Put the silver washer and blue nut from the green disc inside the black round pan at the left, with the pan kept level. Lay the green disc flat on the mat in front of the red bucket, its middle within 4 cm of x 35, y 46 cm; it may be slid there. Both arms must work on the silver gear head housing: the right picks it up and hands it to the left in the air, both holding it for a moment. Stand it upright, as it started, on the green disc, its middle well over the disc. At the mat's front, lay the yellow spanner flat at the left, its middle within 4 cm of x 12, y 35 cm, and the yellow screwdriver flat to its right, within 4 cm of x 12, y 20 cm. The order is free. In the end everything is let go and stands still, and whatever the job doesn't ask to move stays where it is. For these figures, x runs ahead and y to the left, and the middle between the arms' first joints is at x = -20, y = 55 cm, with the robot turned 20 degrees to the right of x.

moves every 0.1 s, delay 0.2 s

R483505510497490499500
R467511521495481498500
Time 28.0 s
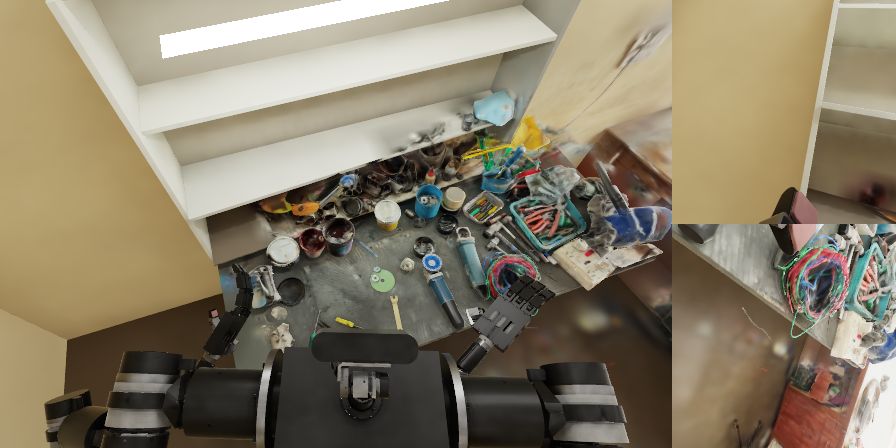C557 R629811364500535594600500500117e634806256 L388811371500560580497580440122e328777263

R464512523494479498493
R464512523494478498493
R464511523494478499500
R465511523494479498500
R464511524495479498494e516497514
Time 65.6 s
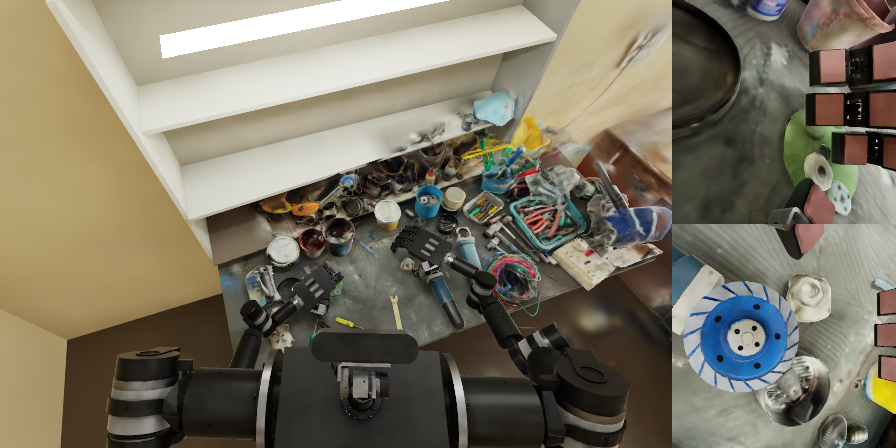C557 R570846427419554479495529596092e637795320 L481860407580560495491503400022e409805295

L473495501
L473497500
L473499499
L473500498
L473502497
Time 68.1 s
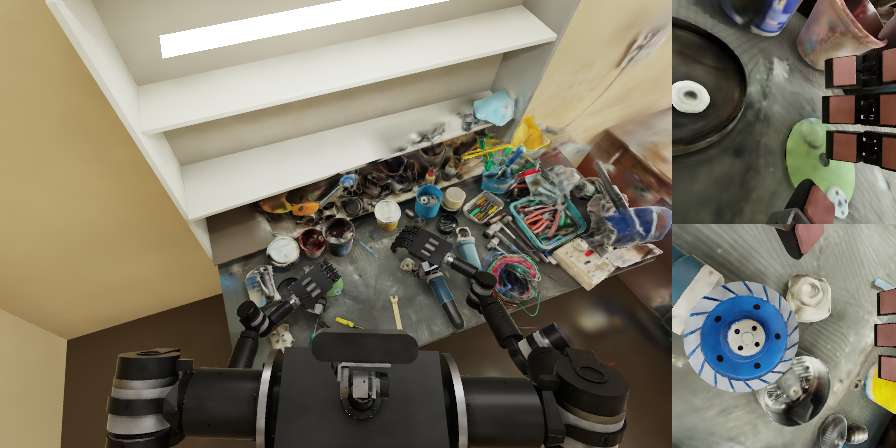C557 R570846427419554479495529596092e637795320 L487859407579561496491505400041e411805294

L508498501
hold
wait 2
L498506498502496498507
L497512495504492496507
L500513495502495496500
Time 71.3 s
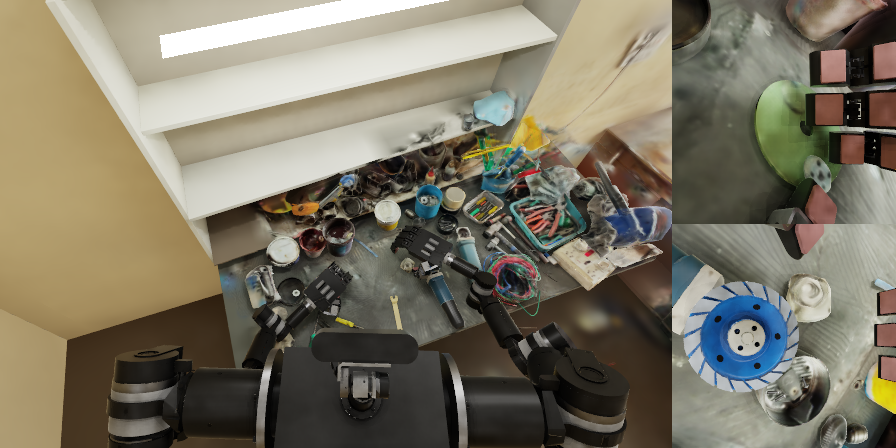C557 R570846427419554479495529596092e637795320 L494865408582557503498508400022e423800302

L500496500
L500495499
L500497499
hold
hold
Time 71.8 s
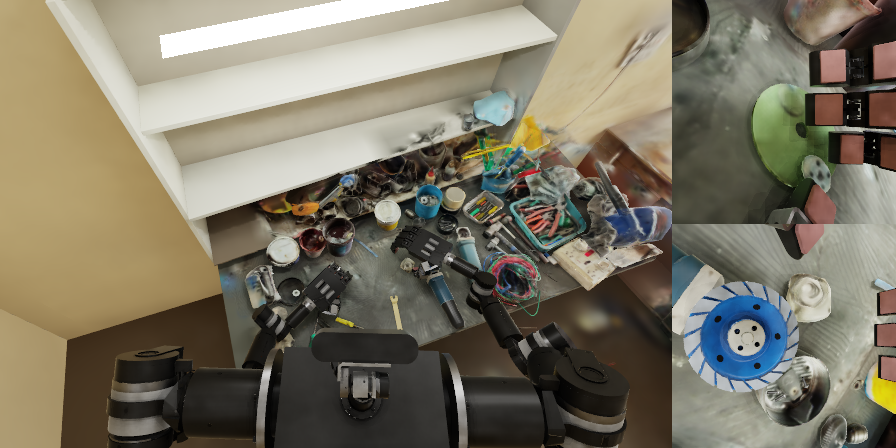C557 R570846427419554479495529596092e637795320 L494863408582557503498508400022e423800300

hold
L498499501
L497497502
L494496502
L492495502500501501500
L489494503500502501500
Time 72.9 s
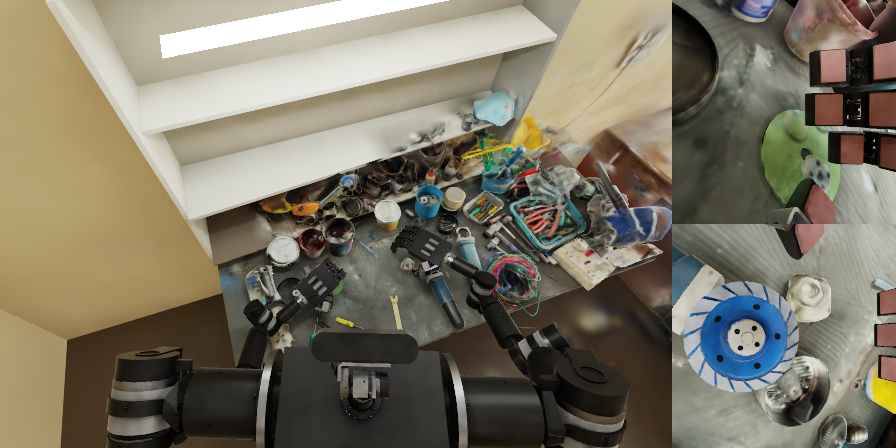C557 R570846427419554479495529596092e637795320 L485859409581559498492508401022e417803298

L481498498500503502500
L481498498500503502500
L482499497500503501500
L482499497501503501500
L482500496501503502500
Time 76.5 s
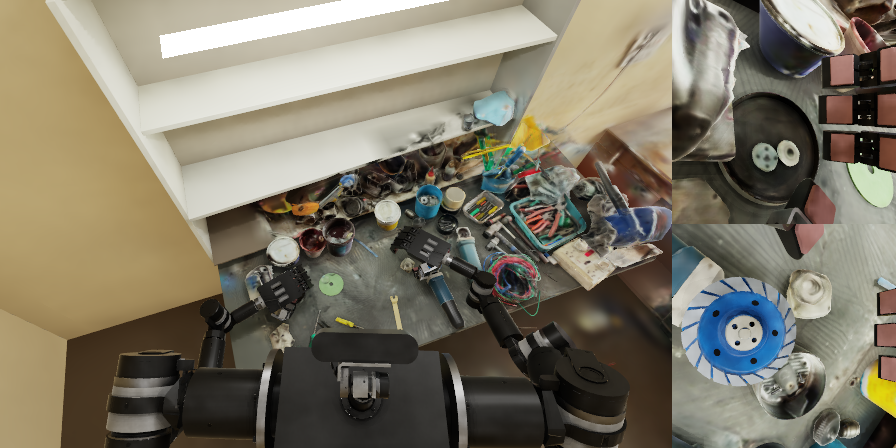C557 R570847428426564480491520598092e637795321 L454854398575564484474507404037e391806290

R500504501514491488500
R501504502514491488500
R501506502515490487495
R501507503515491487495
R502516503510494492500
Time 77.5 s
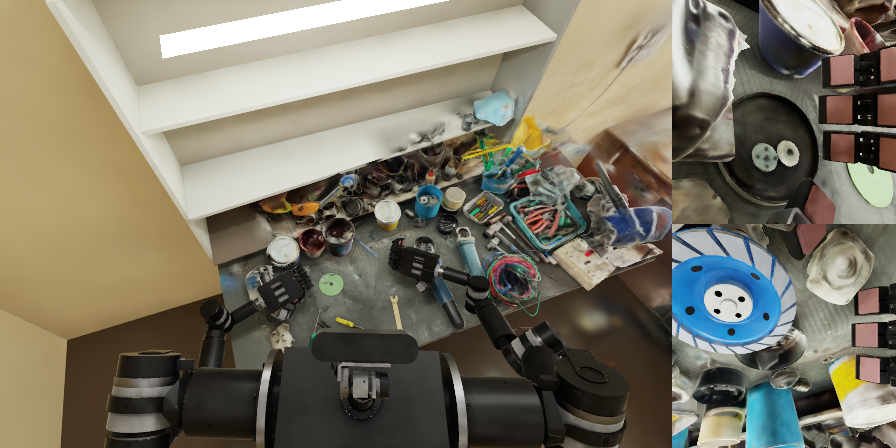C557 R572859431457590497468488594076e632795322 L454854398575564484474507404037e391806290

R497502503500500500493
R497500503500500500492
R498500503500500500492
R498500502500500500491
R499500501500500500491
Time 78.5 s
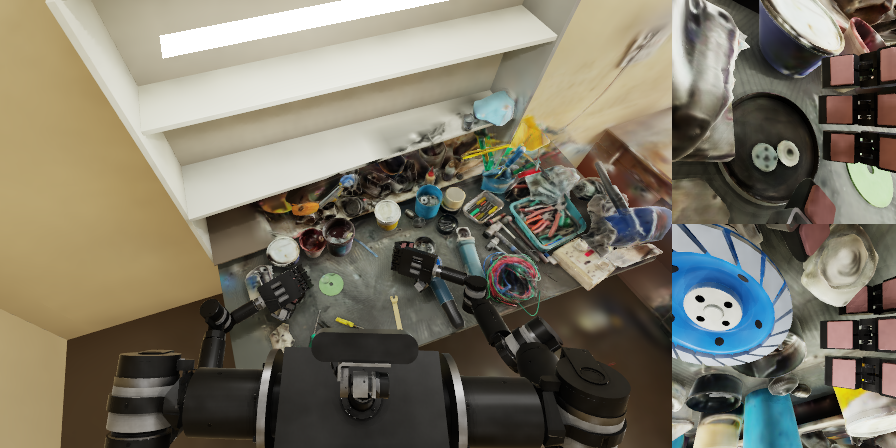C557 R571860432457590496468488594044e629794323 L454854398575564484474507404037e391806290

R494487493
R488483486
R482487479501507500500
R478491475501514500500
R476495473500516500500
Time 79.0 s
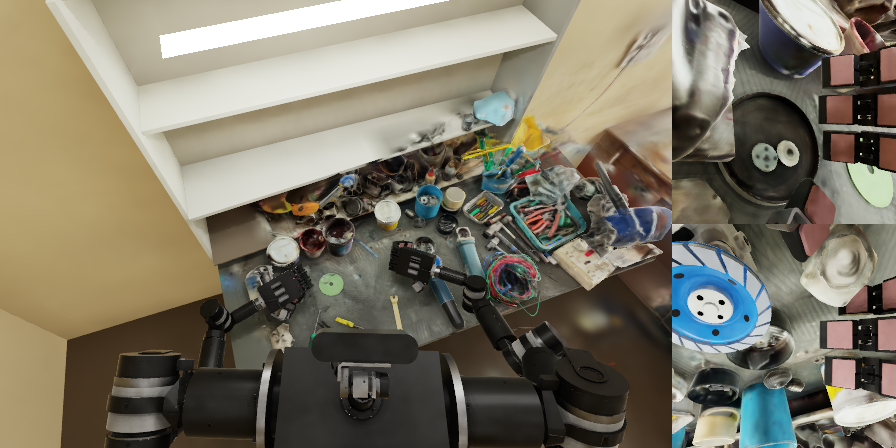C557 R566854427457590499473488596044e631797316 L454854398575564484474507404037e391806290

R477498474500517500500e479517461
R476498474500517500500e473514464
R476499474500518501500
R476499474501517500500
R476498474500517500500
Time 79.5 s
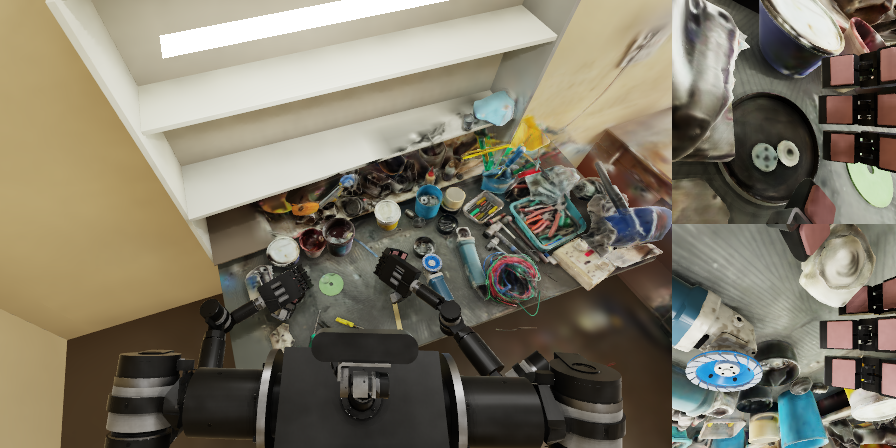C557 R554852414459590513507489599044e620805296 L454854398575564484474507404037e391806290

R476500474499519501500
R475501473499519501500
R473500473499518501500
R473501473500518501500
R474505473500516500500
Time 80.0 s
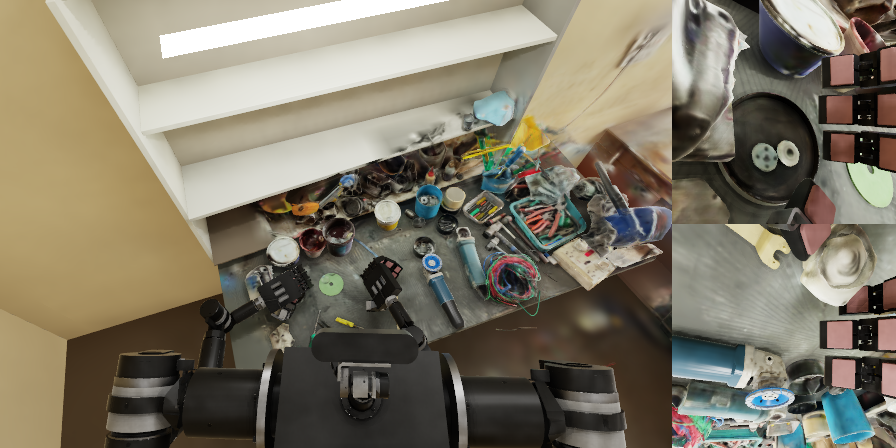C557 R542852401467590527541488591044e592803280 L454854398575564484474507404037e391806290

R475508475500513500500e464484497
R477511477500512500500
R479514479500510500500
R487507489500505500500
R496500498
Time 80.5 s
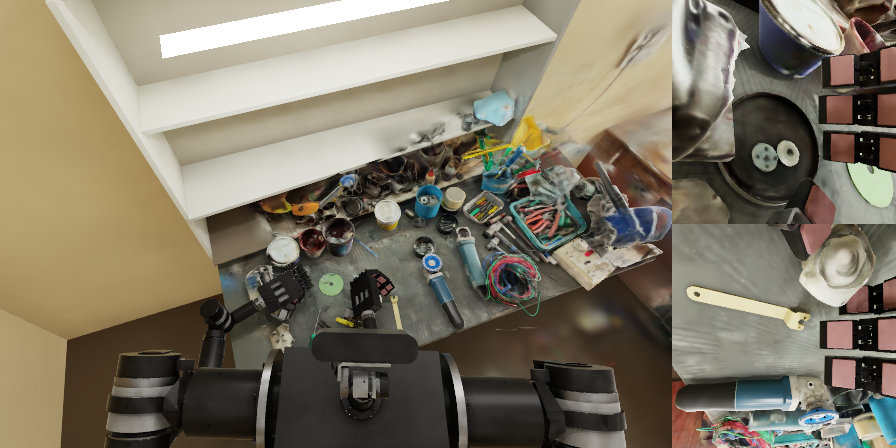C557 R530857388474590535564489576044e575796278 L454854398575564484474507404037e391806290

hold
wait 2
R500503501
R500507500
R501506500
R501505500
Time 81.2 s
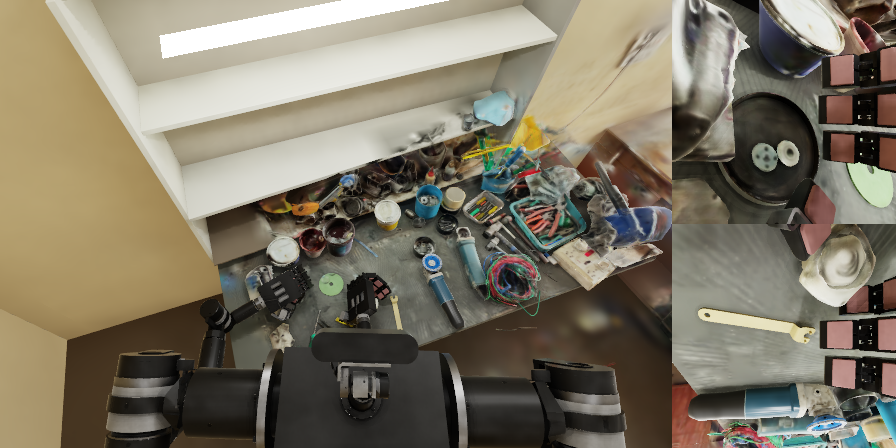C557 R528859388475590535564489576044e572795280 L454854398575564484474507404037e391806290

R500503500500500500517
R500501500500500500517
R499499499500500500516
R499499498500500500510
R499485498500500500506
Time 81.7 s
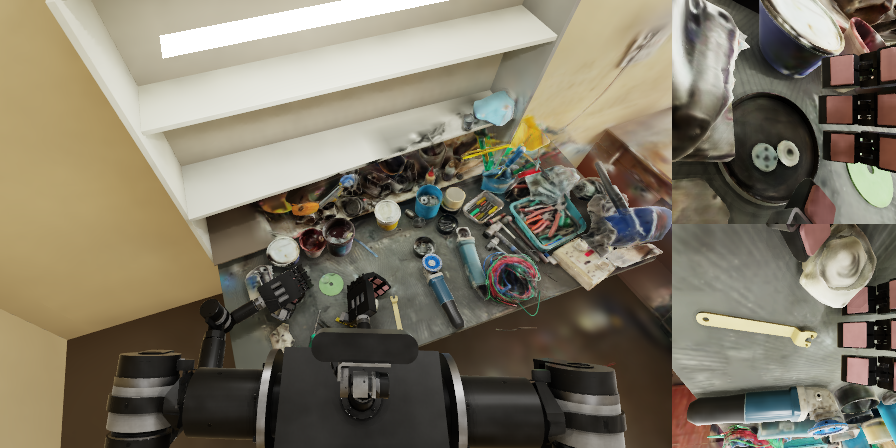C557 R528860388475590535564488576068e572795279 L454854398575564484474507404037e391806290

R500471498
R500474498497491505500
R500479498493483508500
R505489498492479510505
R505496499491477511505e477477471
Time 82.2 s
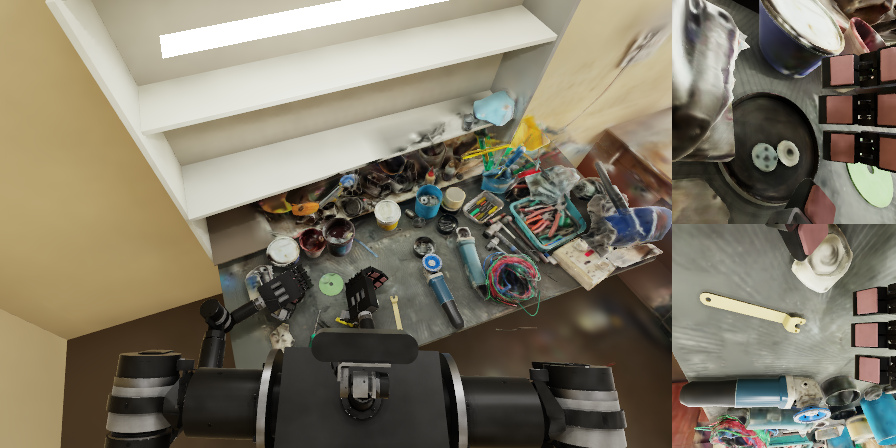C557 R527848387463590523548497588076e572794271 L454854398575564484474507404037e391806290

R508499499491478511500
R508504497489477511500e505503516
R509502500491476510500e533524536
R509501504493475509500
R508501505492476509500
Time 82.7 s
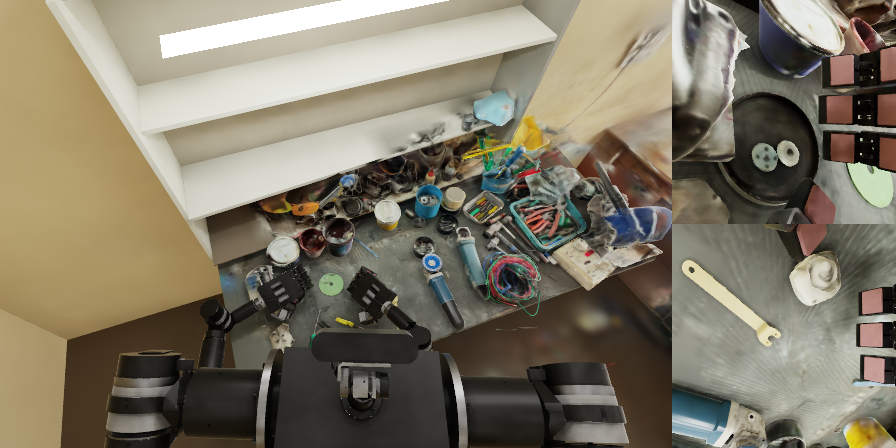C557 R528848386441579484501520598079e578794274 L454854398575564484474507404037e391806290

R507500505492476509500e546514561
R506500506492476510500e544505565
R506502505492475510500
R504503505492476510500
R503505503491476510500
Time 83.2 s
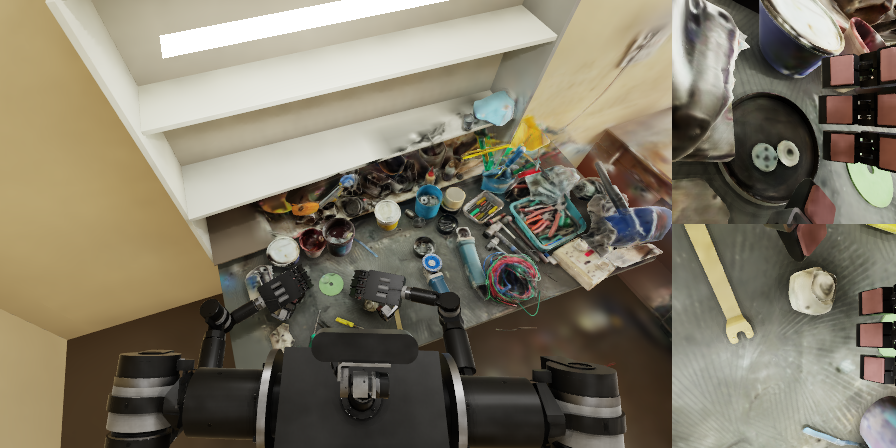C557 R530849386444562444450529582079e597798304 L454854398575564484474507404037e391806290

R502501504495487506500
R502497504
hold
hold
hold
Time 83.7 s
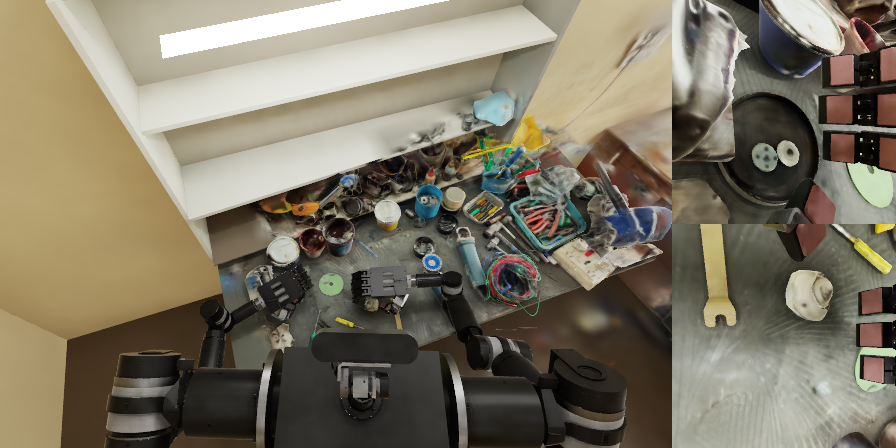C557 R530850387450554433436529571079e603791323 L454854398575564484474507404037e390807288

L503491488509506506512
L507482476517511512512
L508481471519512514510
L508481471519512515507
L509483472518512514509
L510483472519512514507
L512487473519512514508
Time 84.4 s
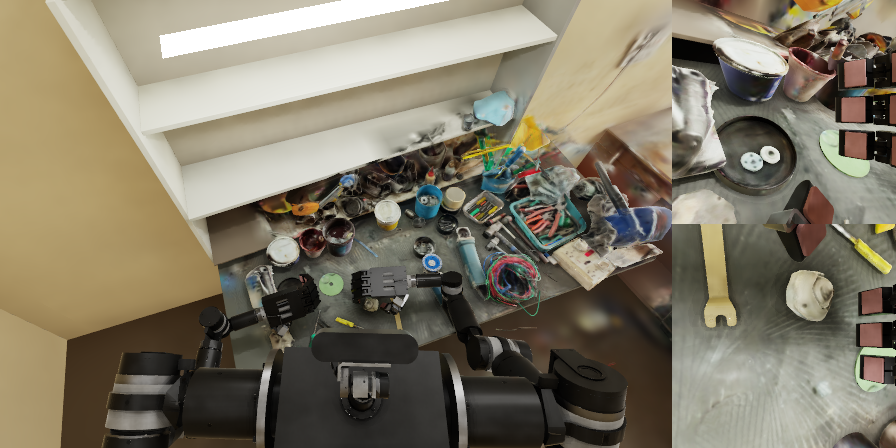C557 R531850387450554433436529571079e603791323 L458842383551586500446532422063e384806278

L514490473519512514507e483497486
L516493474519512514508e483497488
L517496474519512515506
L519499476518512514507
L522502477519512514506
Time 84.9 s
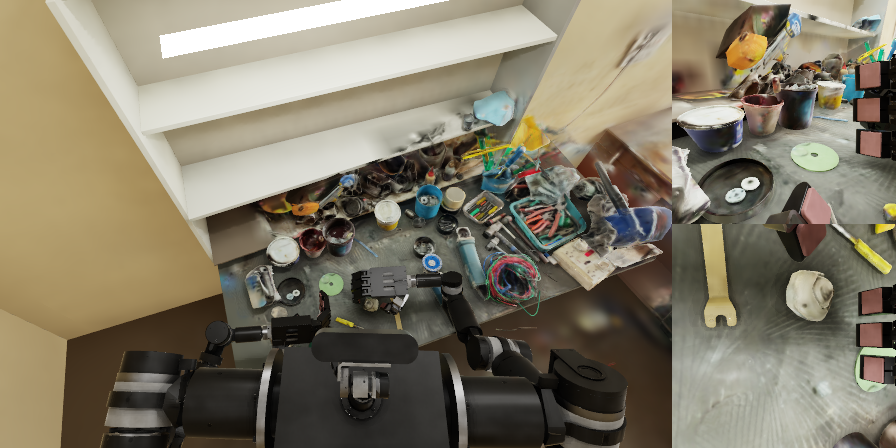C557 R531850387450554433436529571079e603791323 L465838370532592522424539448077e378806272

L523505477519512514507e486499501
L525506477518512514506e482498506
L524506478519512514507
L525505478520513514506
L514503486510507508500e494500507
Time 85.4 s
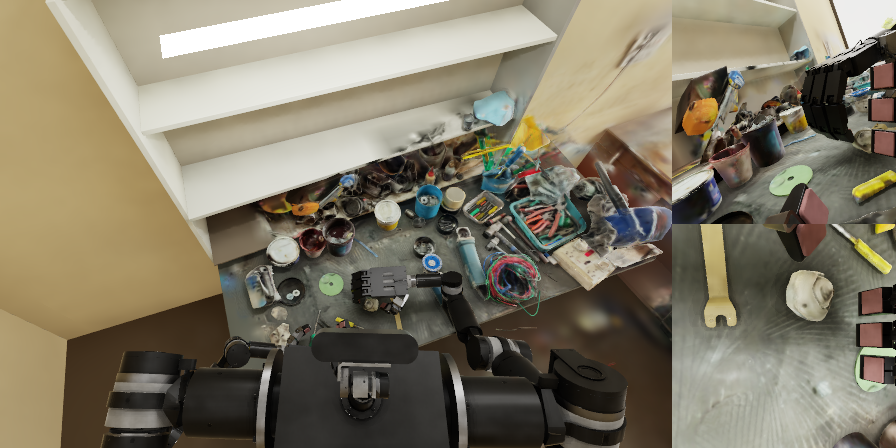C557 R531850387450554433436529571079e603791323 L479840357516583554405528486094e373805271

L503500497e490499508
hold
hold
hold
R502507503501500501500
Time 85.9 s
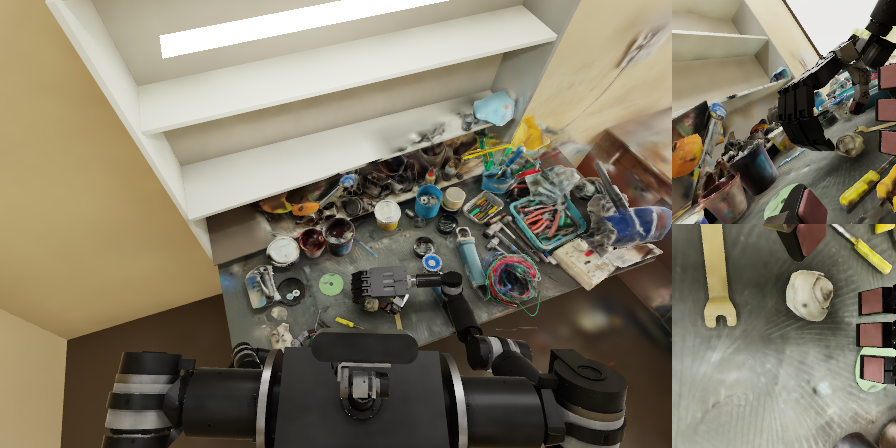C557 R531850387450554433436529571079e604790324 L481840355514580558403524490094e372805272

R504513506503501502500
R505514507503501503500
R505515507502501503500
R502515505
R499515501
R498510501500500500495
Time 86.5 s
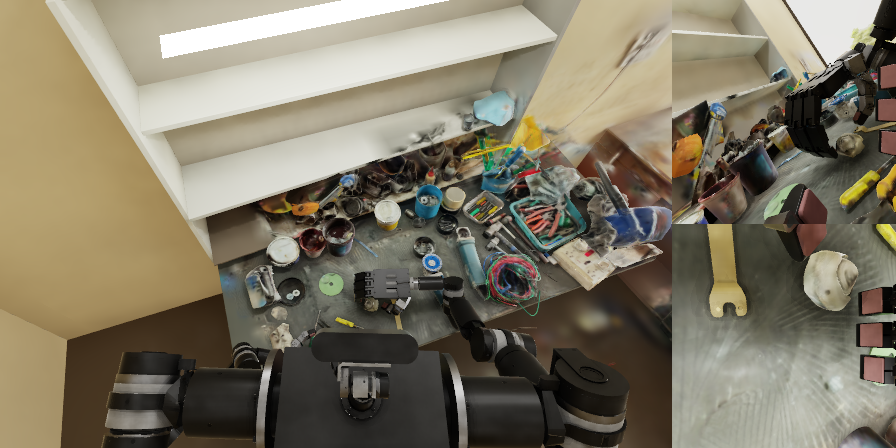C557 R532858390447556436436523573079e607786330 L481840355515580558403524490094e372805272

R498506501500500500495
R497503501499500500492
R496501503499500500491
R497499503500500500491
R497500501500499500489
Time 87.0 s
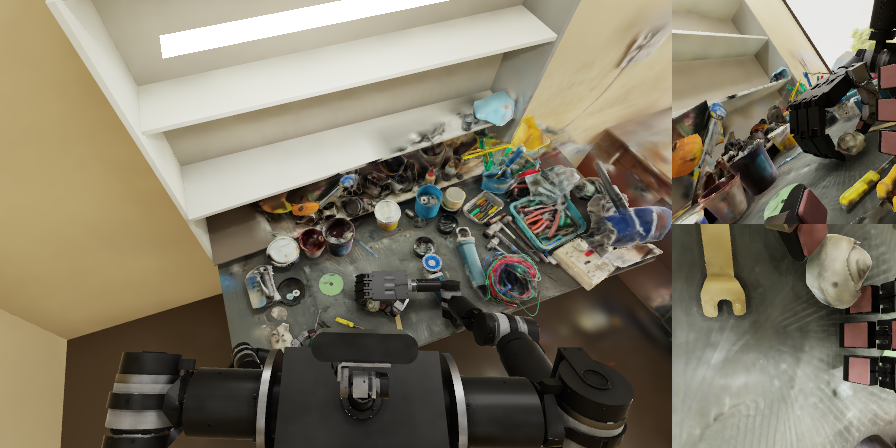C557 R531861391447555436436523573065e608780338 L481840355514580558403524490094e372805272

R498501501500499500490
R499500500500500500490e493503497
Re494503497
R500501500
R500496500
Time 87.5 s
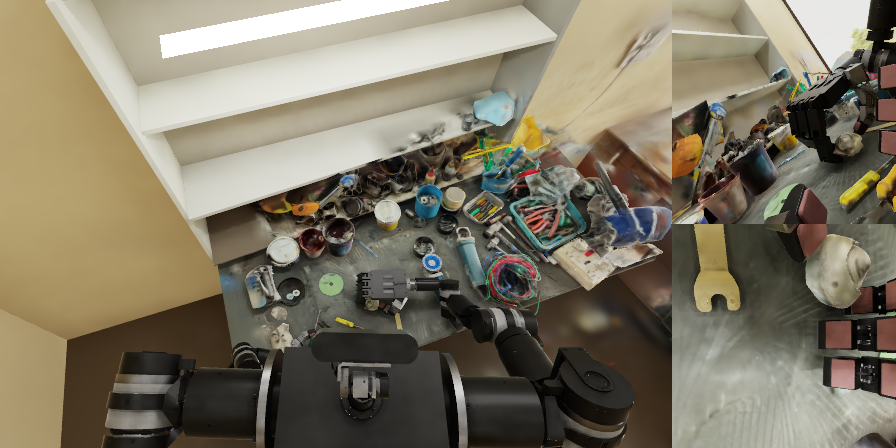C557 R530861391447556436436523574044e606781336 L481840355514580558403524490094e372805272

R500491500
R496481501500505500500e497541452
R491473500500509500500
R484471497500511500500
R481470499500514500500
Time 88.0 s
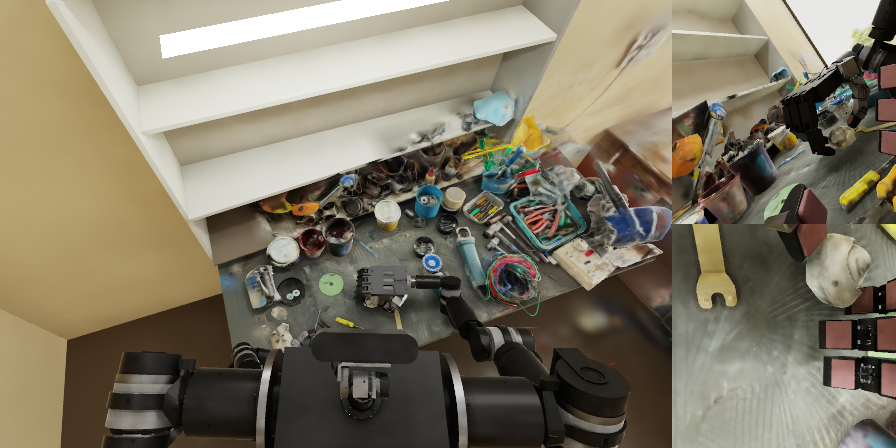C557 R528851392441555441444525579044e602791321 L481840355514580558403524490094e372805272

R476476497500515500500
R473482495499515500500
R471484495499515500500
R470485496499516500500
R469485494499516500500
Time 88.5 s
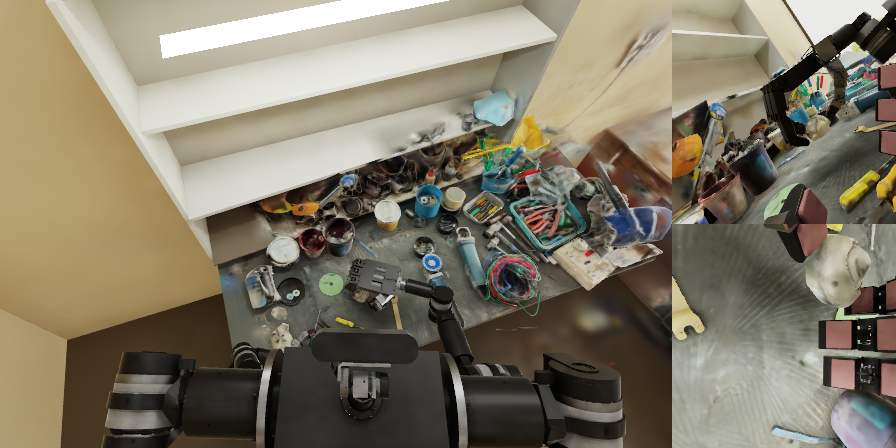C557 R516841392427555458467526591044e593798300 L481840355514580558403524490094e372805272

R469485493499515500500
R467486489499515500500e480497469
R466488485499514500500e484497470
R469493481499510500500
R472495479499508500500
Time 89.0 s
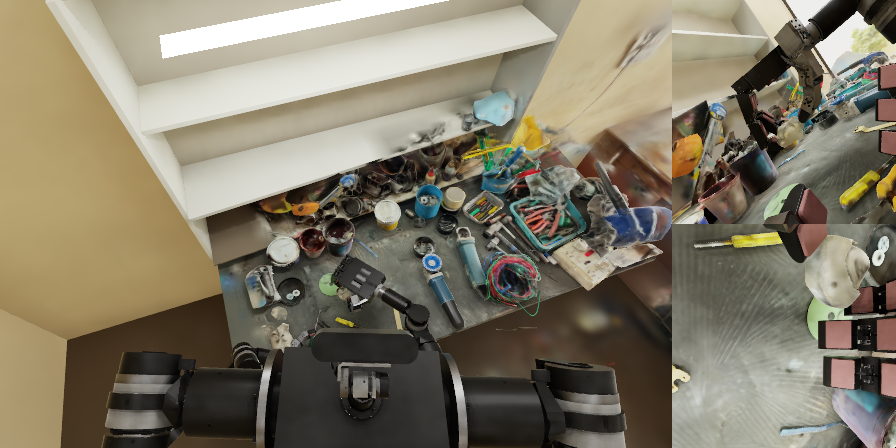C557 R499834388418555482498529596044e579797283 L481840355514580558403524490094e372805272

R483497486499504501500
R493498494e505504500
Re509506504
hold
R499498500
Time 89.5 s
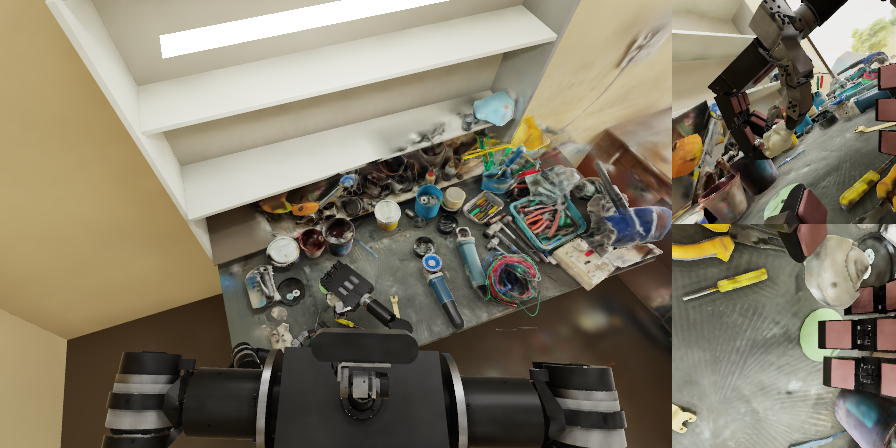C557 R494833384417554486503530595044e575796276 L481840355515580558403524490094e372805272

R499498500
R499499499
hold
hold
hold
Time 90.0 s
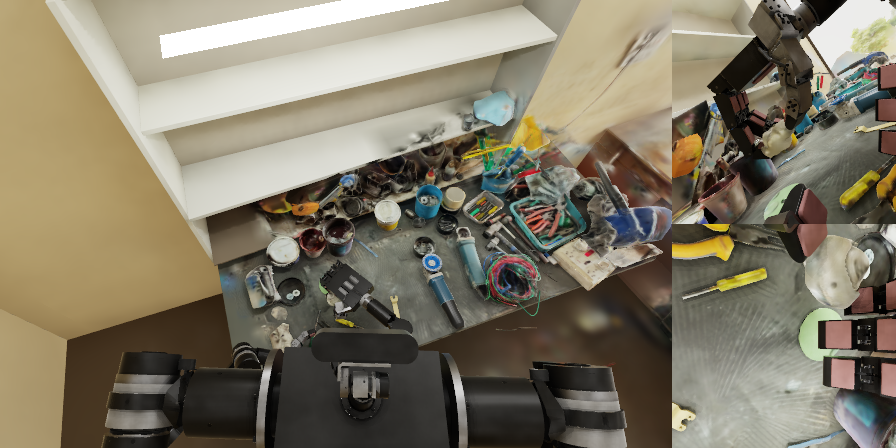C557 R493833384417554486503529596044e575796276 L481840355515580558403524490094e373806274

hold
L502494518501497500495
L505488536503494501495
L506485542504494501495e504503534
L506485541503494500494e498500539
L506488535503496501500
L508491526
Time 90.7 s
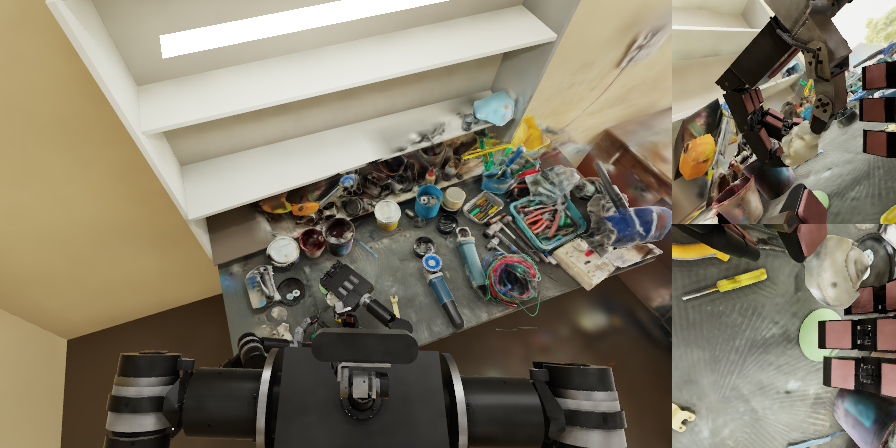C557 R493833384417554486503530595044e575796276 L483835371508578562405524482084e376806283

L507493522e499497530
L507494521e495495531
L504496512
L501498503
hold
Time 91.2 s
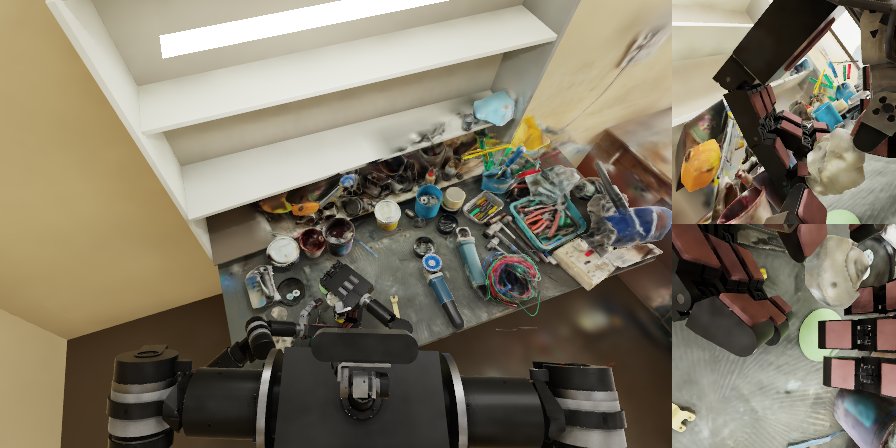C557 R493833384417554486503530595044e575796276 L487832382507577563405524481083e378806297

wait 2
L503499502500500500485
L505497505500500500485
L505498504500500500489
L504500502500500500486e496498508
L502500500500500500487e493497508
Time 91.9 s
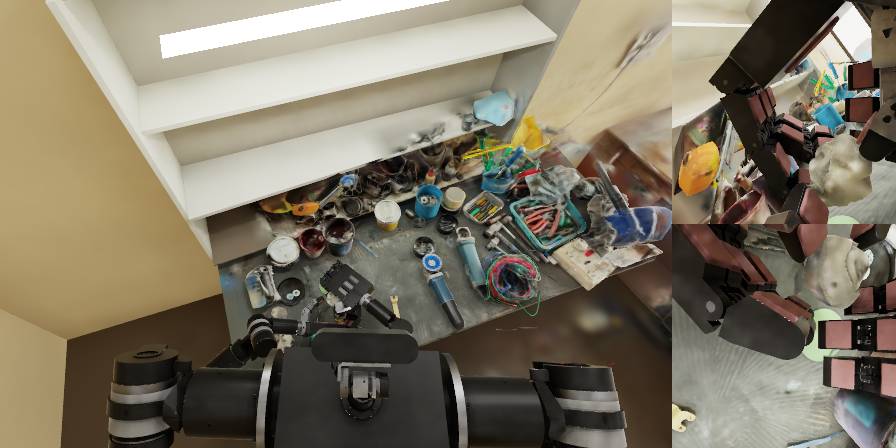C557 R493833384417554486503530595044e575796276 L489831384507577563405524481054e379805299

L501499500501500500486
hold
hold
hold
Le496498504
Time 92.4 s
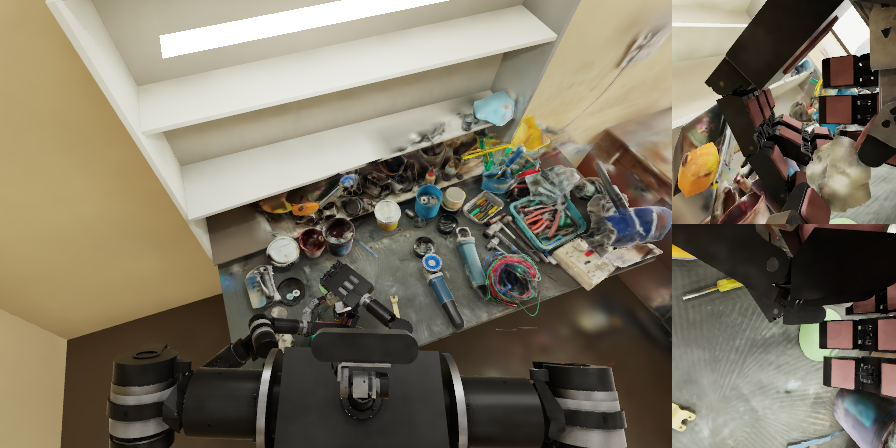C557 R493833384417554486503529596044e575796276 L489831384507577563405524481041e378805301

Le496498504
hold
hold
hold
hold
R500500500500500500519
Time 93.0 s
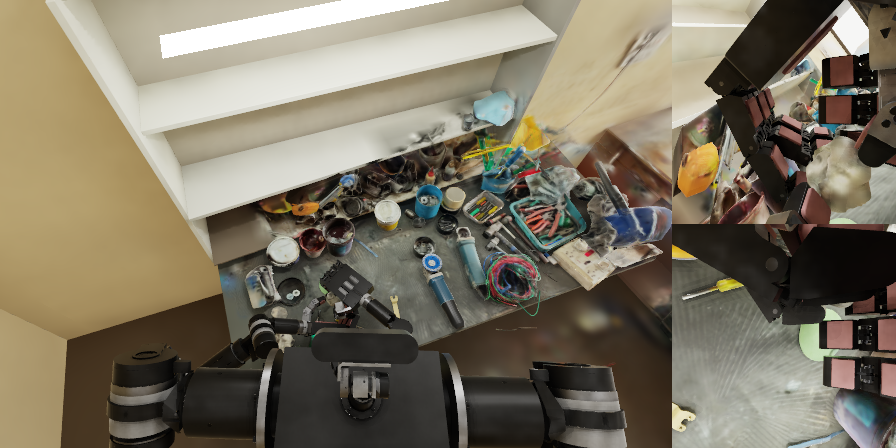C557 R493833384417554486503530595050e576796277 L489831384507577563405524481041e377805301

R500500500500500500519
R500499500500500499517e512507506
R500498499500500499511e515509507
R498483498
R493468496
R492463497e490494498 Le495498504
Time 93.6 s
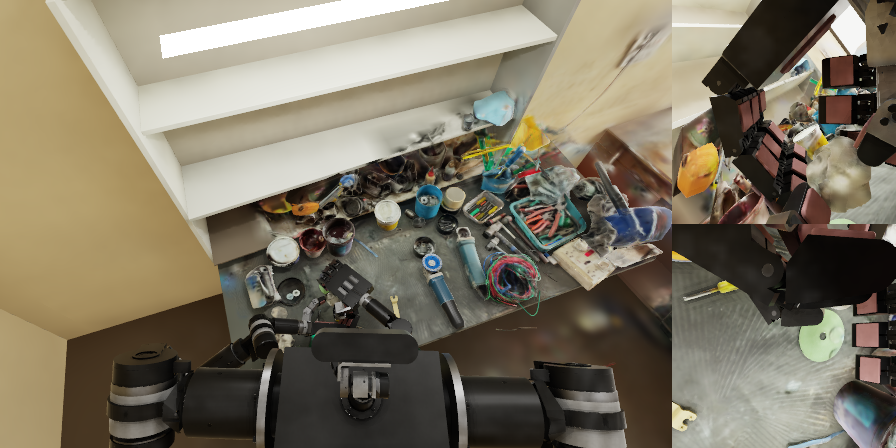C557 R492830383417555485503530595073e576797277 L489831384507577563405524481041e377805302

R493462497e494496501 Le495498504
R502459500 L498507514496498498500
R508456500 L496513528491495496500
R529473510505500495500e515509513 L495514534491493495500
R549491519509499489500e539523526 L495514534491493495500
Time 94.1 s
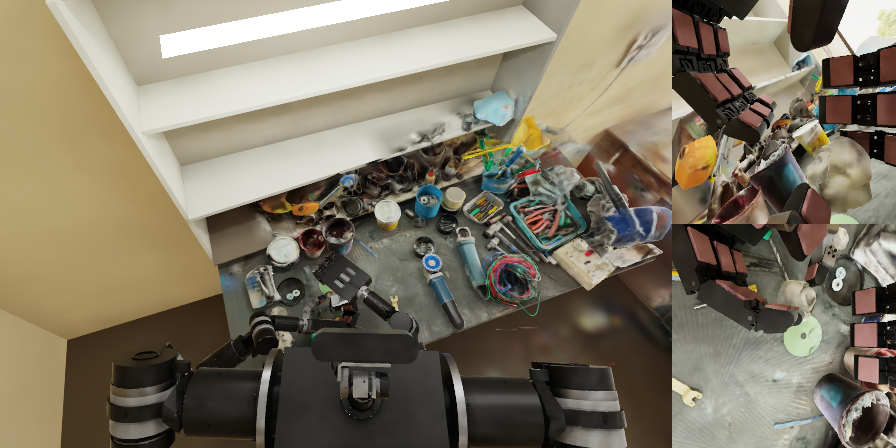C557 R494808382418556485503529596073e574795278 L488835391507582557407526474041e378803307

R557503522510498487500 L495514532490494496500
R559508524510498487500 L496514533491493495500
R553518519510493489500e573522534 L496516529493494496500
R549525515510487491500e591520539 L496518524494496497500e502491522
R542532510509482491495 L496519517497498499500e499492518
